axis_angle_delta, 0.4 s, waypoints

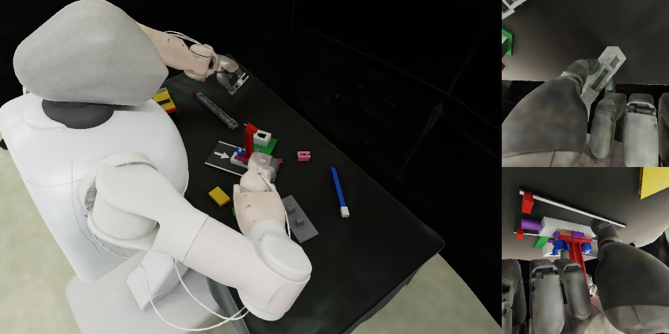R 386 -65 67, 16 38 -91, -92 -28 -28, 58, tips -54 -63 201, -50 -132 201, -22 -78 97, -3 -80 91, 16 -85 80. L 581 309 73, 16 -13 -98, 90 44 9, 19, tips -41 83 193, -41 112 195, -25 78 97, -3 80 93, 15 86 83. Camera -18 -594 950, 36 49 -79, 80 -61 -1

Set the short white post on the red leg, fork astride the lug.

right position: 0.0 0.0 0.0; gripper: 6.0; thumb: 0.0 -0.1 0.0; index: 0.0 0.0 0.0
left position: 0.6 1.1 -1.4; rotation: -0.65 -0.39 0.65 31.5; gripper: 0.2; thumb: 0.0 0.0 0.0; index: 0.0 0.1 0.0; middle: 0.0 0.0 0.0
